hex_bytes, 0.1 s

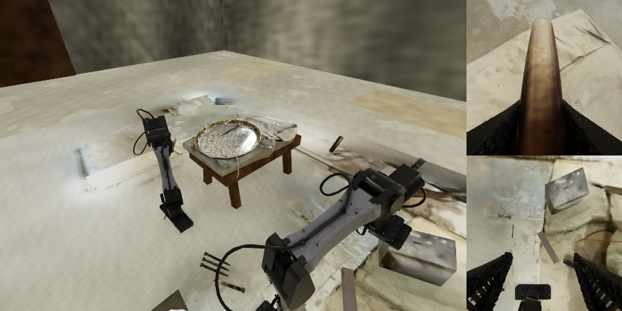R 384 525 410, 38 87 31, 66 -2 -75, 94. L -395 770 1181, 8 76 64, 99 -10 -1, 49. Camera 847, 0 56 83, 100 0 0

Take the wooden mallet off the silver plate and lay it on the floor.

8008008008008008000007C07F38518067F7804F04
